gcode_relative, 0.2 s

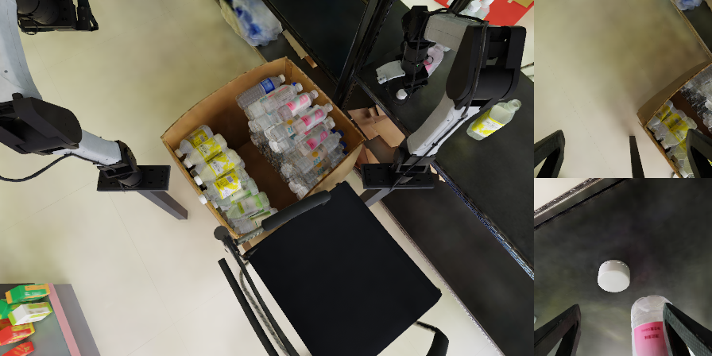R 293 -454 54, 3 -28 -96, 99 16 -2, 67. L 272 450 309, 48 3 -88, 2 -100 -2, 98. Camera -291 2 829, 33 -1 -94, -1 -100 0

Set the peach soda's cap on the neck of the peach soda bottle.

T1 G91 G1 X-2.8 Y-0.9 Z-3.5 A0.0 B0.0 C0.0 S66.1
